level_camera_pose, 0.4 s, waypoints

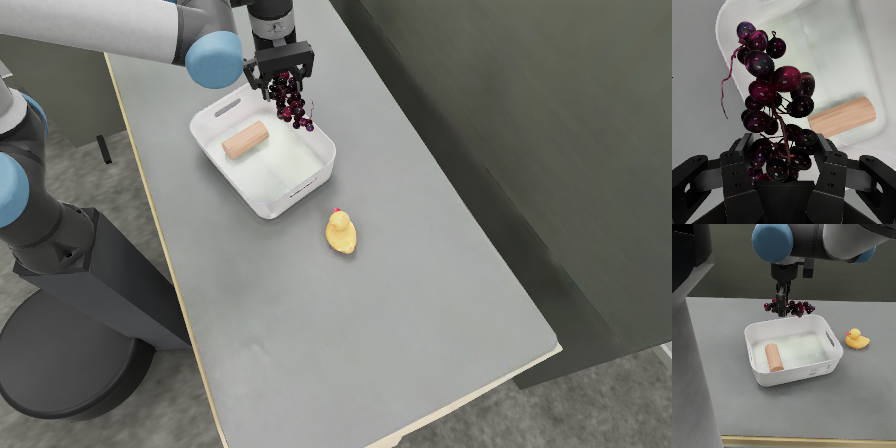R -106 687 649, 0 100 0, -95 0 -30, 52. Camera 858, 0 89 45, 100 0 0
R474672412500600500405500470052

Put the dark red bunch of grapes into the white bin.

R460689391500600500400500501012
